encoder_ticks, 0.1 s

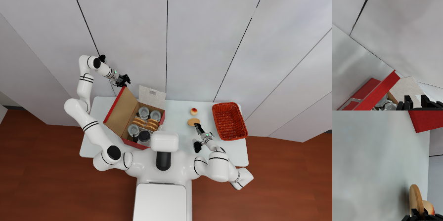R joints -7 98 -128 -80 177 2 -237, 384 -210 48, 78 34 -53, 49 21 85, 7. L joints -71 -53 115 46 -101 -92 -49, 483 258 391, 31 -30 -90, 52 -75 42, 22. Camera -180 -20 1355, 46 3 -89, 7 -100 1
1971,3158,591,1133,4066,2076,-648,7,1245,1447,3352,2577,898,997,1494,22

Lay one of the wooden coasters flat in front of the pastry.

2010,3138,564,1211,4067,2153,-630,28,1245,1447,3352,2577,898,997,1494,22
